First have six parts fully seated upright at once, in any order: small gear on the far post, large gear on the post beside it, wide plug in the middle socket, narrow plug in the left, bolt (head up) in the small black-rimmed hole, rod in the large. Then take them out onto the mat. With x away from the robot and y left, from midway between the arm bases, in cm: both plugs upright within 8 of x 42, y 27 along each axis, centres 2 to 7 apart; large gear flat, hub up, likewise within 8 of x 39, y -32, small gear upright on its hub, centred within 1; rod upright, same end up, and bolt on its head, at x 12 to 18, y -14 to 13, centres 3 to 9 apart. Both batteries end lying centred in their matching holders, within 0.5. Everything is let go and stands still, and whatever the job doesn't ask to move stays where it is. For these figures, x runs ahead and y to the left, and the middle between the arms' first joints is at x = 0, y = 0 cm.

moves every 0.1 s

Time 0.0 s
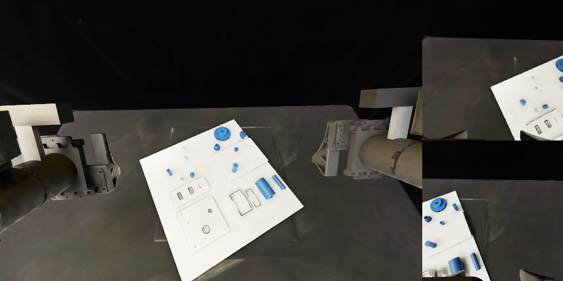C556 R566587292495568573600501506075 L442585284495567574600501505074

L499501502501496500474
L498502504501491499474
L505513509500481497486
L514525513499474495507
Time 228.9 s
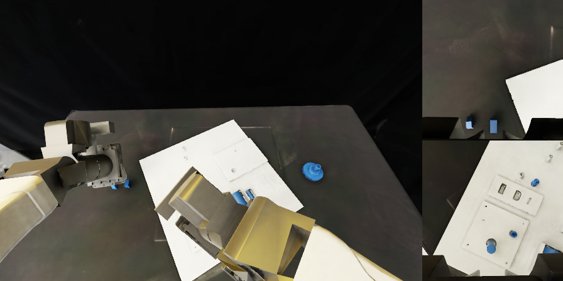C556 R500613260467591526559499581034 L434621296493584554599500514026

L500502500
R501501498 L500502499
L500502499
L500502499
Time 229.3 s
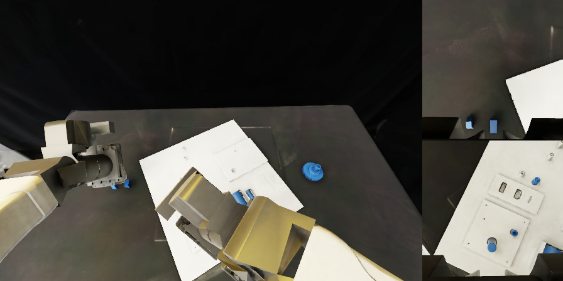C556 R500613259467591525559500581034 L434621296493584553599500514026

L500502500
L500502500
hold
L500502499
L500502500
hold
hold
hold
L500502499
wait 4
R496502504501500502500
R492505507502500503500
R485516511502500503500
R481528513502500502500
R484534511
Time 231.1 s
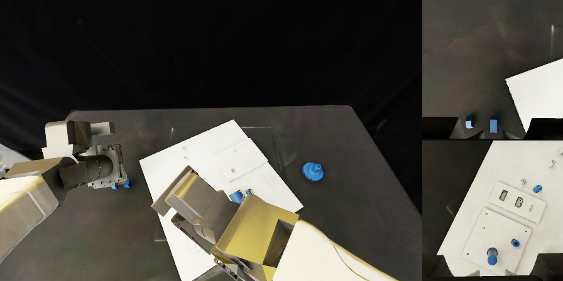C556 R496617262465590526559500581034 L434621296493584553599500514026

R489533509500500500500
R493523506
R494515505501500501500
R497513502
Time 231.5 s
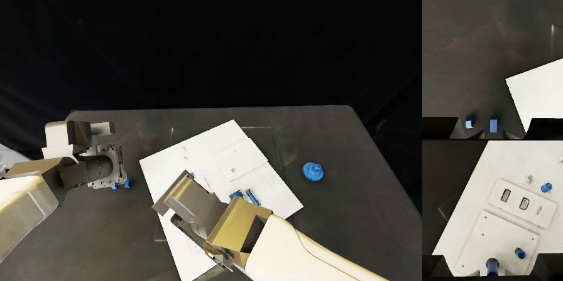C556 R495624263465590526559500581034 L434622296493584553599500514026

R499514501
R501514499499500499500
R502512499
R501508500
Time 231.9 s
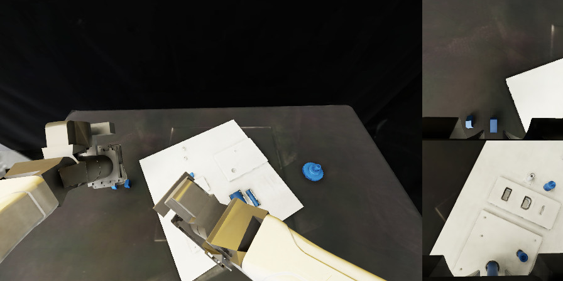C556 R495627263466590526559500581034 L434622296493584553599500514026

R501506499
R501505499
R501506499
R501506499
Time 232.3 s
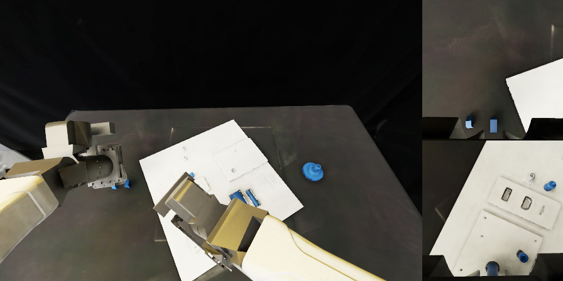C556 R495627263466590526559500581034 L434622296493584553599500514026

R501505499
R500503499
hold
hold
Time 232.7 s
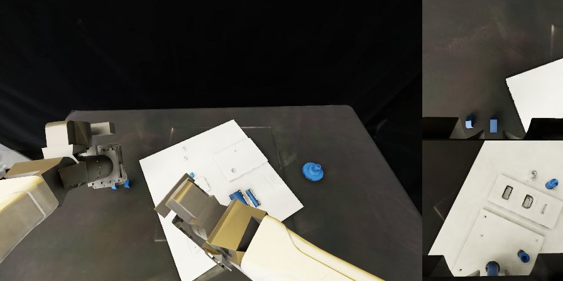C556 R495628263466591525559500581034 L434622296493584553599500514026

hold
R500500500500500499467
R501501500500500499467
R501500500500500500481
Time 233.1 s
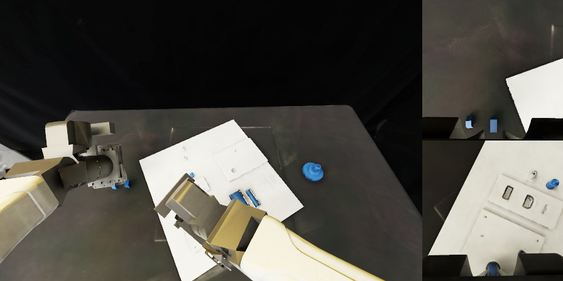C556 R495628263466591525559500581013 L434622296493584553599500514026

R501500501500500499488
R501500500500500499488
R500500500500500499488
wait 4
R503496498499500499490
R506492496498500497490
R505481496
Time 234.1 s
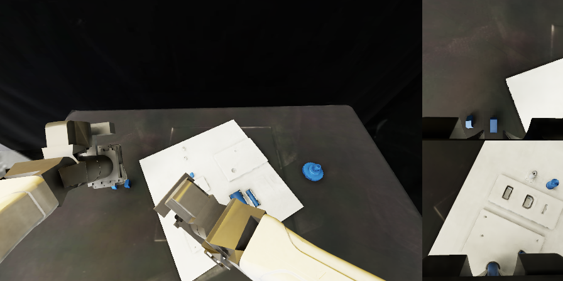C556 R495627263467591525559500581013 L434622296493584553599500514026

R504471497499500499490
R507473493500499500490
R509479490501499502490
R524484473502497502490
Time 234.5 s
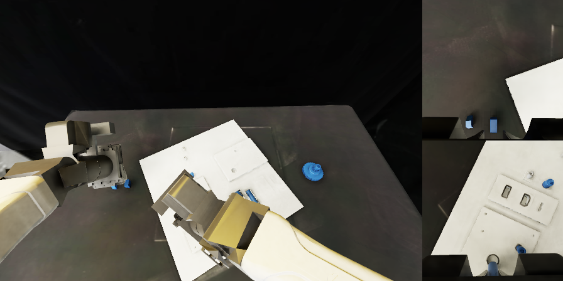C556 R496623261468592523559500581013 L434622296493584553599500514026

R538486457502495503490
R547489445502493502490
R546490445502493503490
R531493461503495504490
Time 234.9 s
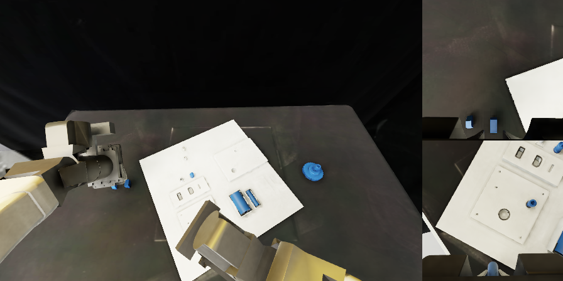C556 R511622245466592521554500584013 L434622296493584553599500514026

R520497475503496505490
R507505490502498504490
R501511497502499504490
R497512500502500504490
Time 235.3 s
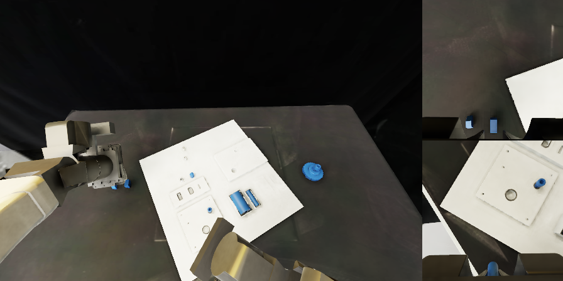C556 R516624240466592520552500586013 L434622296493584553599500514026

R496511501503500504490
R495507501502500504490
R495505501502500504490
R495505501502500504490
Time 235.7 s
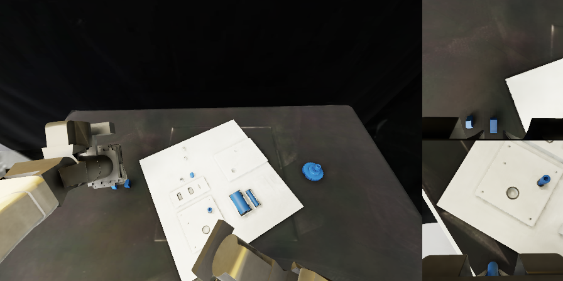C556 R515627240466592521552500586013 L434622296493584553599500514026

R496506501502500504490
R497507500502500503490
R497507500
R497504500
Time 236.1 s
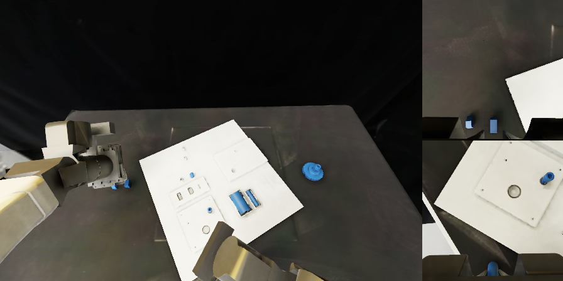C556 R516630240465591521551500586013 L434622296493584553599500514026

R497502500501500502490
R497500501
R497500501
R497500501
R497500501
R497500500
